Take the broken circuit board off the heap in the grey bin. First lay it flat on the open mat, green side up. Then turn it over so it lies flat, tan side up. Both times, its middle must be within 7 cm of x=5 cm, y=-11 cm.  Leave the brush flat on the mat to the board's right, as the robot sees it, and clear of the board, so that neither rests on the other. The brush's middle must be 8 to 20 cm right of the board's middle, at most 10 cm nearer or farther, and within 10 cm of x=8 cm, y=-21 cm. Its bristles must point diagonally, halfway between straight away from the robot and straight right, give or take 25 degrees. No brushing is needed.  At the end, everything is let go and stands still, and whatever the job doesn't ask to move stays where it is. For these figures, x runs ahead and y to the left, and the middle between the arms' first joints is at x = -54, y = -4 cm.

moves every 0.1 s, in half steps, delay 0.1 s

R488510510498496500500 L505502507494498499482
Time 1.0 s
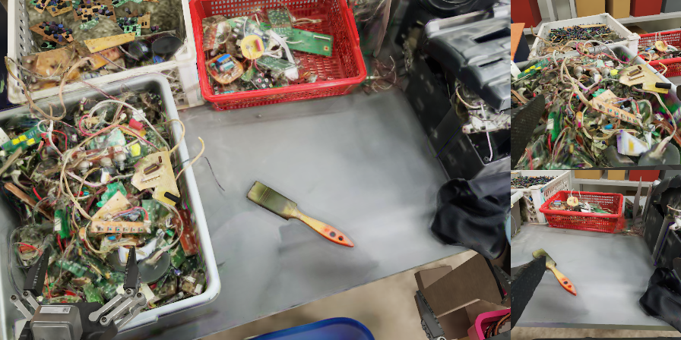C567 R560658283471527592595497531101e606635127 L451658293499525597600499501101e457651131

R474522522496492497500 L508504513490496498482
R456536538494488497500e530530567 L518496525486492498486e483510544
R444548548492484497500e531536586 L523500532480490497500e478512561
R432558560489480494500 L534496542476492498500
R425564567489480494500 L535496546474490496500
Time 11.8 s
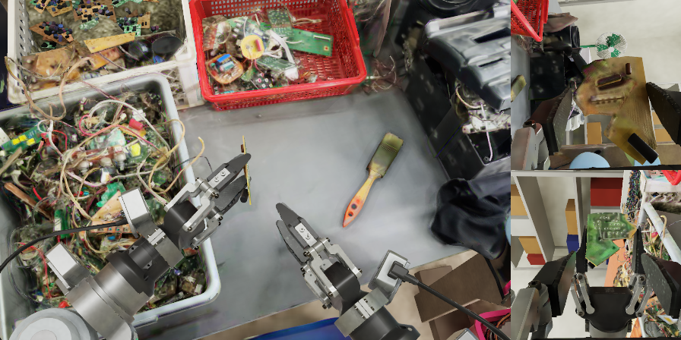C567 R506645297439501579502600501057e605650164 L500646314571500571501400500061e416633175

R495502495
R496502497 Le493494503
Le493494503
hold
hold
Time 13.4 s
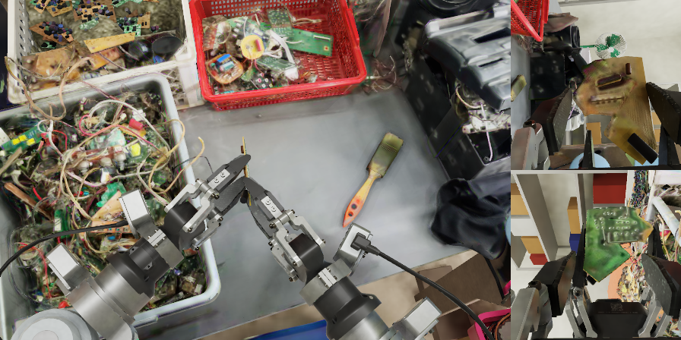C567 R496646305439500579501600501057e600653175 L500647314570500571500400500061e416632176

hold
R502500502500500500463
R502500502500500500463
R500498500500500500473
R500500500500500500485
R500500500500500500485
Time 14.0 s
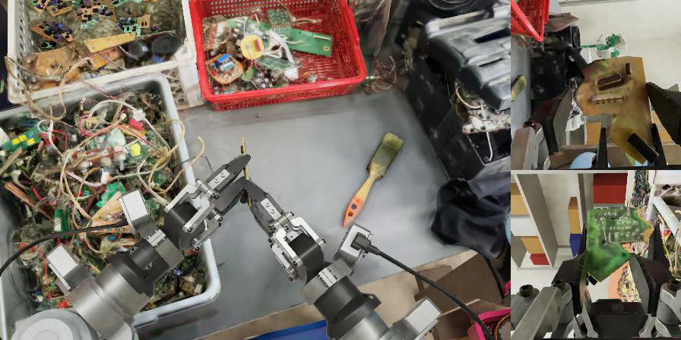C567 R496646305439500579500600501037e600653176 L500647314570500571500400500061e415632176

R500500500500500500485
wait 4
L500498500500500500522
L500498500500500500522
L493498493500500500518
Re516494515 L486500486500500500505
R512504502499500492490e528490518 L477502476
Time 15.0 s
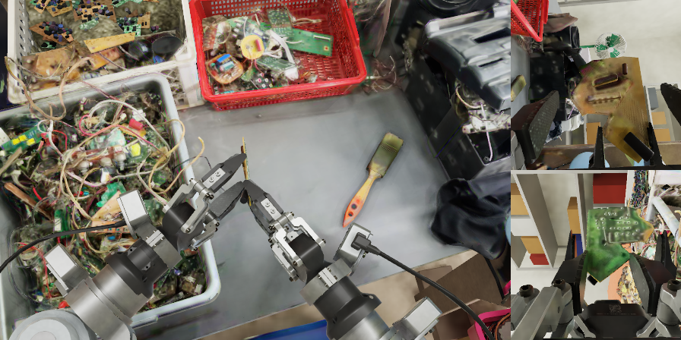C567 R497646305439500579500600500037e601653176 L499646313570500571500400500082e415632175

R520508503499500482490 L474504470
R534512505498504471490 L476502474
R543516509500506462490 L481502479e478480483
R541530508499506453490 L488500484e481484491
R533542507497506451490 L496504489
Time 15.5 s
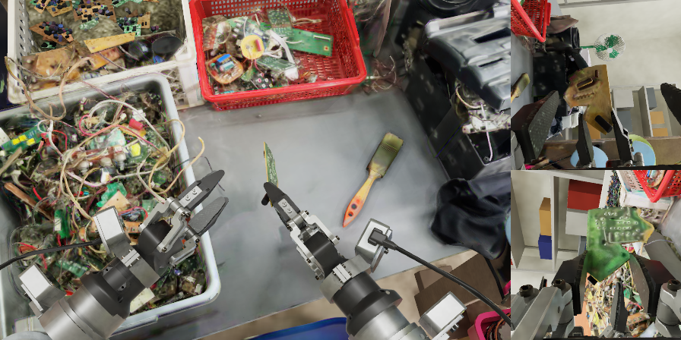C567 R505652307444518581526596497037e608650180 L493646308570500571500400500082e410629170

R523550506498506449490 L501500494
R521554505498506447490
R517558505496506449490
R516564504496506449490e470506536 L502504498
R512572504496506447490e459510532 L502504498
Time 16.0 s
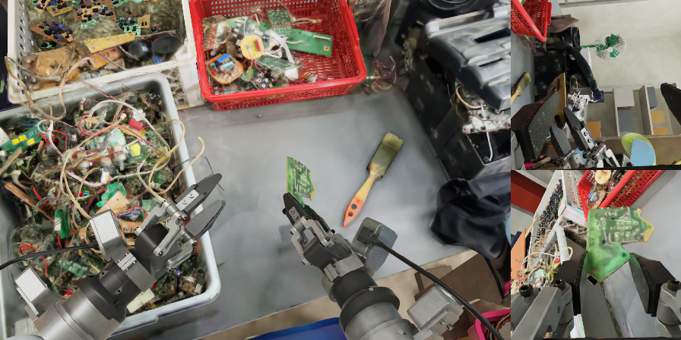C567 R513667309465543583568573491037e609648190 L493646307570500571501400500082e409627169

R510576504494506448490 Le493490505
R509584505494506446490 Le491490505
R509590505496508447490
R504598501495506453490
R500600498494504459490
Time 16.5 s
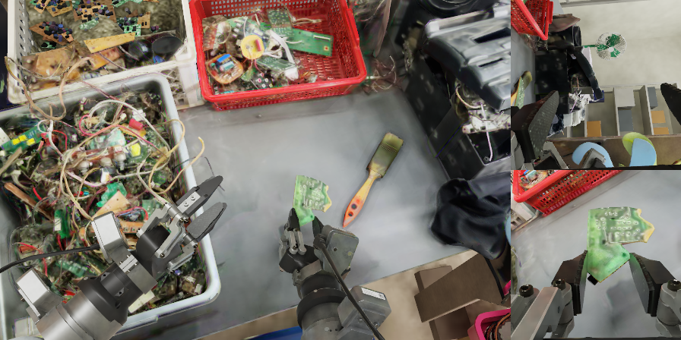C567 R517687310495556583593533483037e597650198 L493647306570500571500400500082e408627170

R502584498495504467490
R498570498496504473490
R500546500499502482490
R500530500500500490490
R502514502
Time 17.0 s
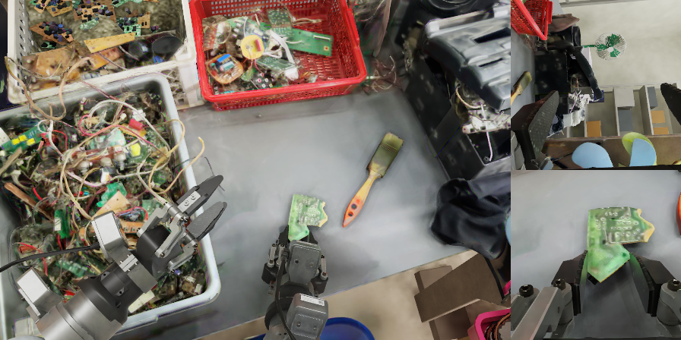C567 R517703309511558581598509480037e587652202 L493647306570500571500400500082e408626170

R498504502e502496512
Re504496511
hold
hold
R502500500500500500522
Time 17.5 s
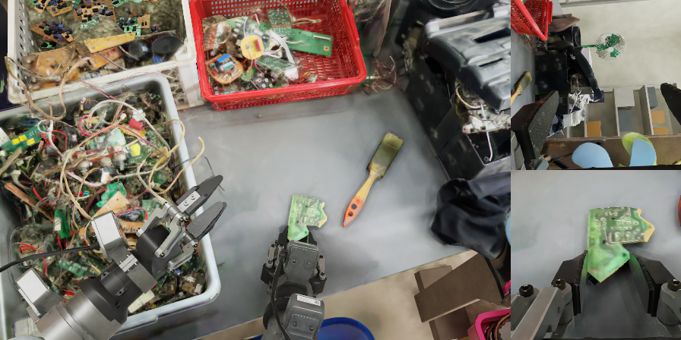C567 R517704310512557581598508480037e586651204 L493647306570500571500400500082e408626170

R502500498500500500522
R500492490500500500518
R495486479500500500506
R492482472
R492482470e511500496
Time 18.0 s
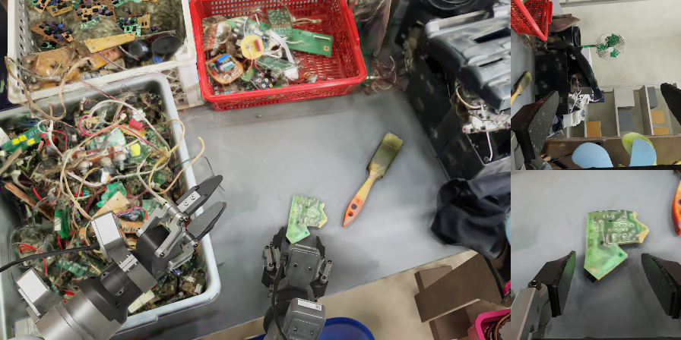C567 R517702307513557581598508479058e587651203 L493647306570500571500400500082e408626170

R495484479
R494490487
R497494493
R499498496
hold
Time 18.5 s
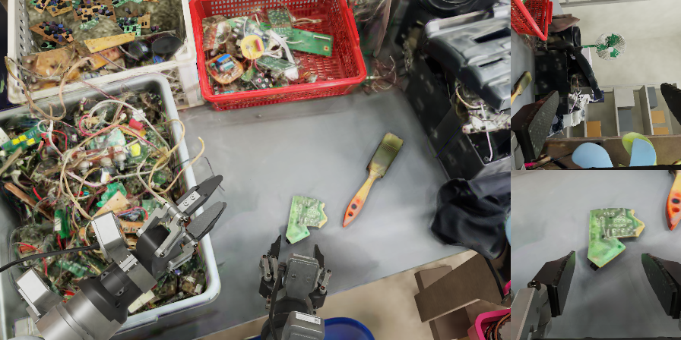C567 R516700304512557581598508480058e588651203 L493647306570500571500400500082e408626170

hold
R501510506
R502518516
R506524525
R506522529
R505514523
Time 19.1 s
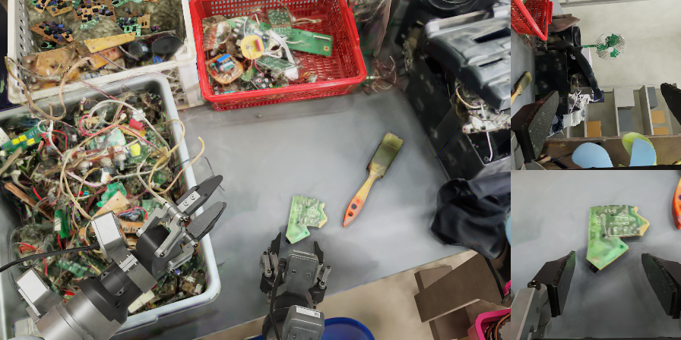C567 R517703307512557581598507481058e588651204 L493647306570500571500400500082e408626170

R504508515
R499502508
R499500504e505496509
Re505496507
hold
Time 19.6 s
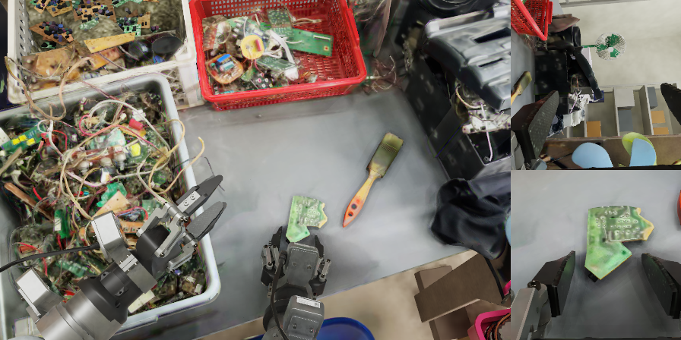C567 R517705309512558581598508480058e587650205 L493647306570500571500400500082e408626170

hold
hold
R502502500500498500463
R502502502500498500463
R500500500500500500473
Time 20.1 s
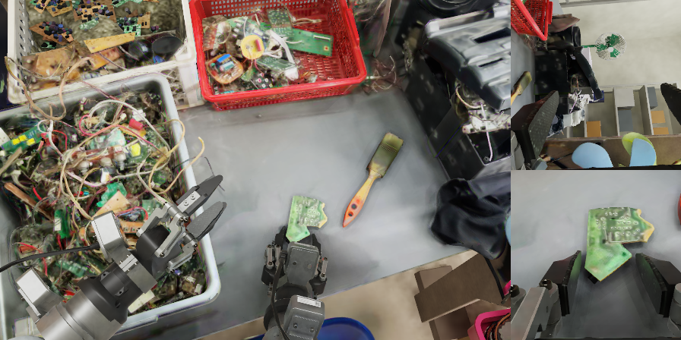C567 R517705309512557581598508480043e588650206 L493647306570500571500400500082e408626170

R496498499500500502485
R498500500500500502485
R498500500500500500485
R498478500501498508490
R500456500501498518490
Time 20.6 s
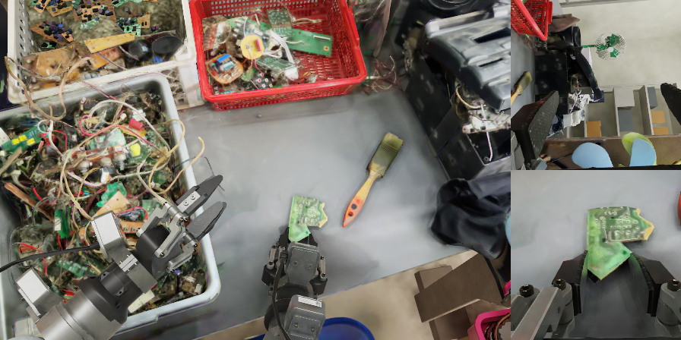C567 R517704309511558581598509481037e589650205 L493647306570500571500400500082e408626170

R502422502503496531490
R498402502504494541490
R494392501507494550490
R490392498506494554490
R487404494506494556490
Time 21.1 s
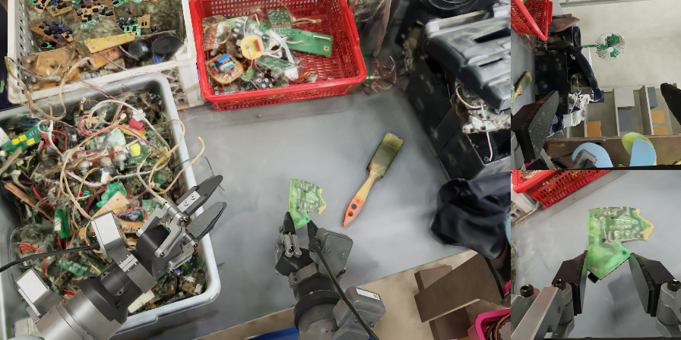C567 R515685309488556582590541486037e602648201 L493647306570500571500400500082e408626170

R486408496506494556490e540498450
R487420494504494553490e531500446
R491424495504496553490
R489428494504496553490
R487430494504494553490
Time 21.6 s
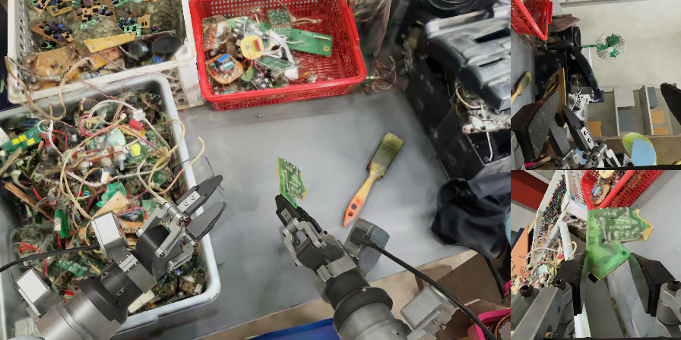C567 R509664308458538582560580493037e611648190 L493647306570500571500400500082e408626170

R483434495506494554490
R480440497506496554490
R473460494503496547490e466518460
R468476495500496540490
R472486496499496532490
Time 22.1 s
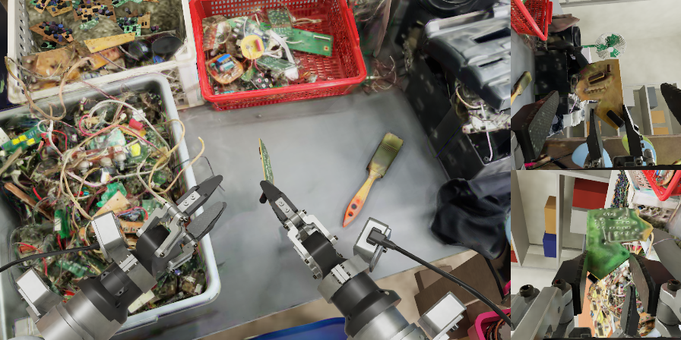C567 R501648306441510580517599500037e609650181 L493647306570500571500400500082e408626170

R478492499500498524490
R486498500500500516490
R490502498499500508490
R496502499
hold
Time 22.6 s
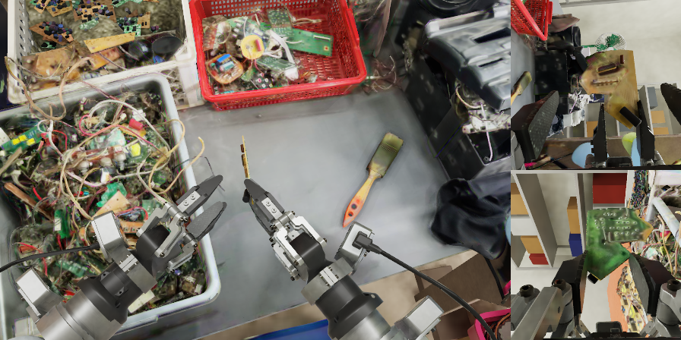C567 R497645305439500579501600501037e603652178 L493647306570500571500400500082e408627170

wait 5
L512498512
L524496526
L533496533
L531500535
L522504526
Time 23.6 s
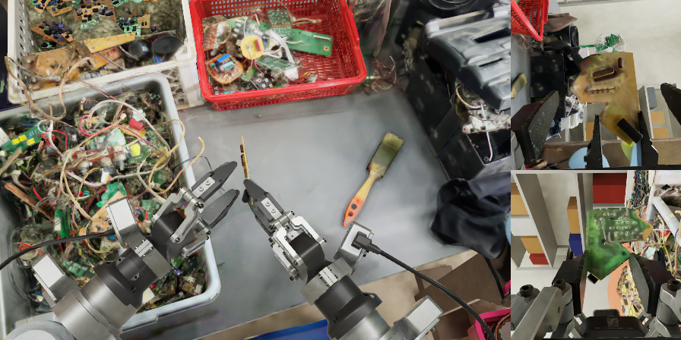C567 R497645305439500579501600500037e603652178 L498645311570500571500400500082e411628174

L514504516
L503506507
L502504502
hold
hold
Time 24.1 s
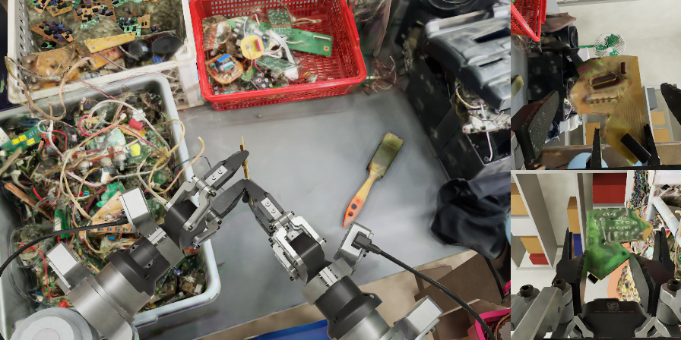C567 R497645305439500579501600500037e603652178 L500645314570500571500400500082e413630177

hold
hold
hold
L500500500500500500463
L500500500500500500463
L500500500500500500472
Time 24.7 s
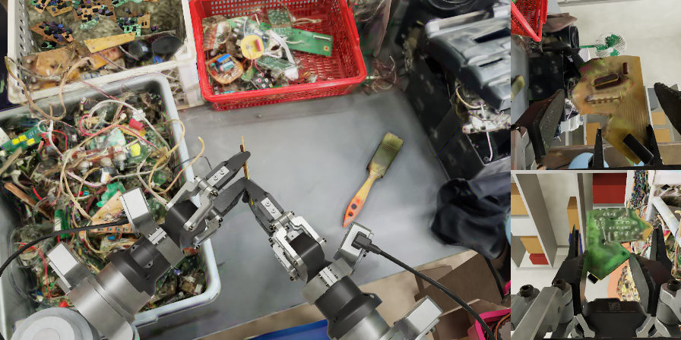C567 R497645305439500579501600501037e603652178 L500646314570500571500400500067e413630177

L500498500500500500484
L500498500500500500485
L500498500500500500484
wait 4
R500502500500500500522 L500498500
R500500500500500500522
R512500486502500500518
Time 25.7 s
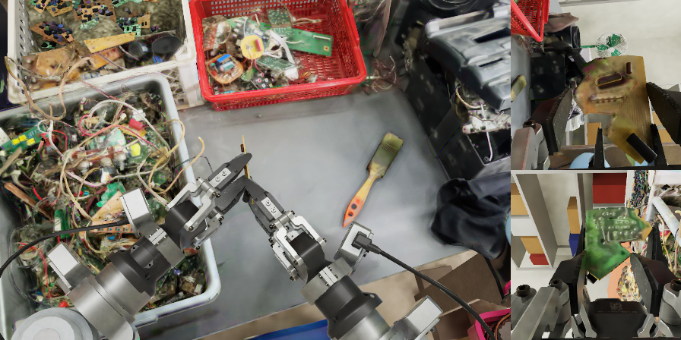C567 R497646305439500579501600500046e604652177 L500646314570501571501400500061e413630177

R525498471502500502506 L498500502
R544498450 L502506502499500508490
R558494440 L506512501499500518490
R578494437500508500500 L514516500499502530490
R596492442500512500500 L518520501498502538490
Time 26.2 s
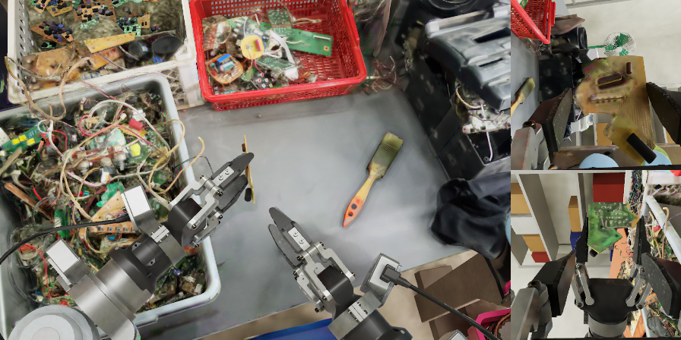C567 R506647295439500579500600500058e612648167 L501648314570508571510401501061e412629178

R605490449502516500500 L522522503499504546490
R611492461502518500500 L526528502500504551490
R600492467500516500500 L528532504500504553490
R589492471500516500500 L530540503498504552490
R570492478502512500500e512466445 L532542505498504552490
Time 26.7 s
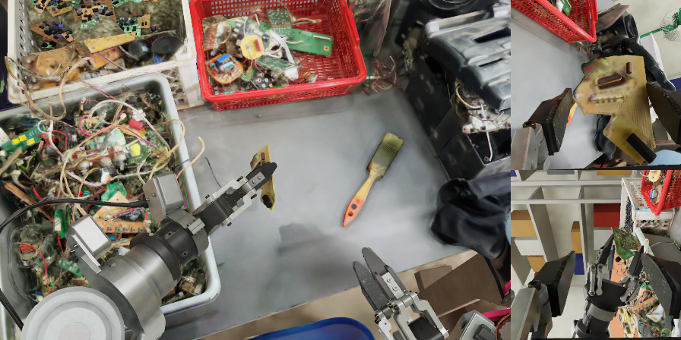C567 R531646284450500587500600500058e625636149 L505658316560539570552415503061e411624186

R555496482500510500500e507472455 L531548507498504552490
R540494490500508500500 L533552507498506552490e544510557
R523492493 L533556507498506552490e554512559
R512492500 L531564509498504550490
R506492501 L527568510498504552490
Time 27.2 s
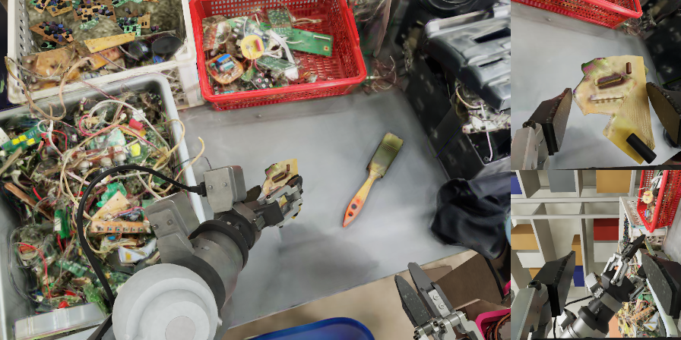C567 R541646280456500590500600500058e627631141 L512672318537564567586449502061e421624200

R502492500 L523582508496502554490
R502494500 L523588510496502554490
R502494502 L516598504497504544490
R502494502 L506600503499502534490
R502494502 L490590498496500524490e548520505
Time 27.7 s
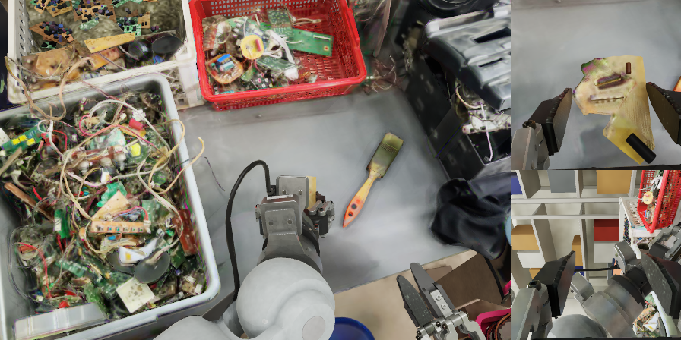C567 R541646280456500590500600500058e627630141 L517692320508575566599489500061e438626214

R500496502 L497574495498500516490
L494550499498498510490
L496534497497500506490
L498516498
L496508499
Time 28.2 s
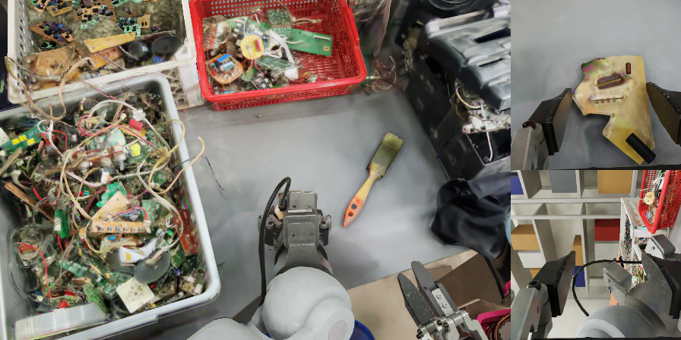C567 R541645280456500590500600500058e627630141 L516705320500576565600500500061e446629215

hold
hold
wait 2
L500502498500500500522
L500500498500500500522
L499486492500500500518
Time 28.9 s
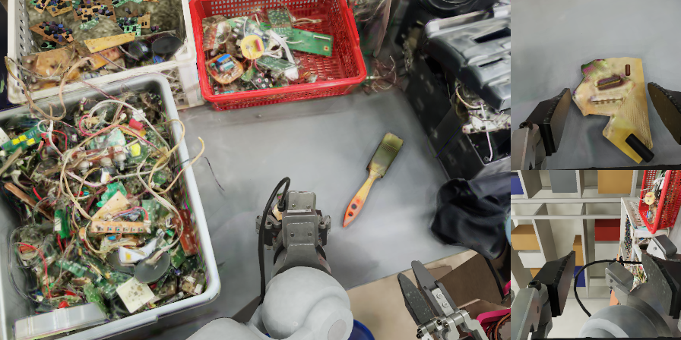C567 R541645280456500590500600500058e627630141 L516706320500576565600500500070e445629215

L500470484500500500505
L502446474
L503428468
L505422468
L507422471
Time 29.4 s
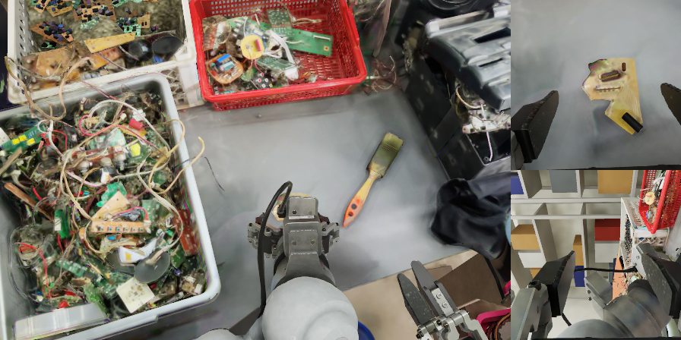C567 R541645280456500590500600500058e627630141 L515696314499577564600501500082e441628213

L506434475
L505444481
L504464488e486480512
L503476494e488478514
L498488500
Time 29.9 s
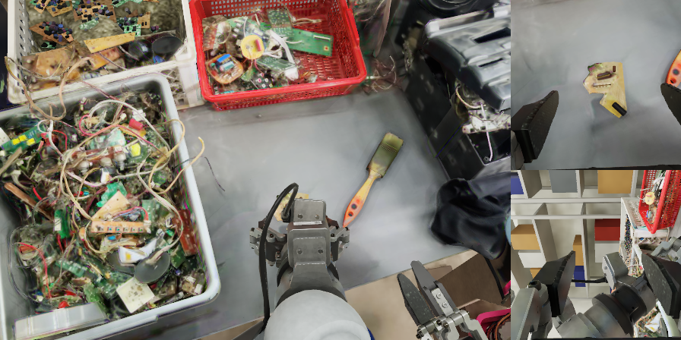C567 R541645280456500590500600500058e627630141 L516683309500577564600500500082e437626213

L498494500
L498498500
hold
hold
hold
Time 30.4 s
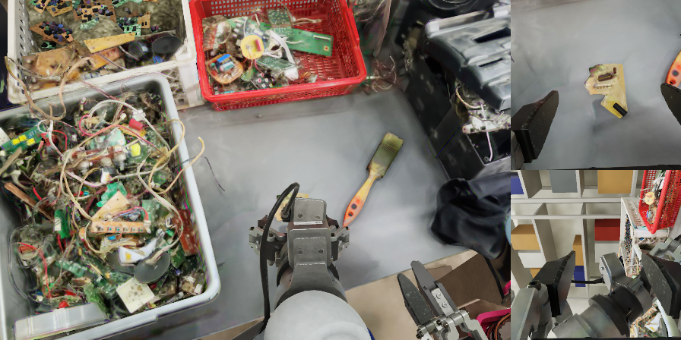C567 R541645280456500590500600500058e627630141 L516683309500576564600500500082e436624214

hold
hold
hold
hold
hold
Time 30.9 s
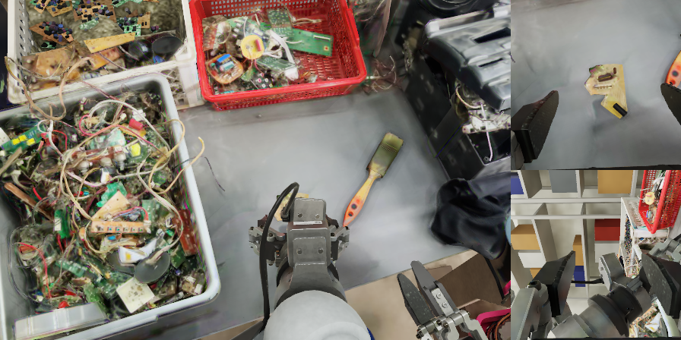C567 R541645280456500590500600500058e627630141 L516682309500576565600500500082e436624214

hold
hold
hold
hold
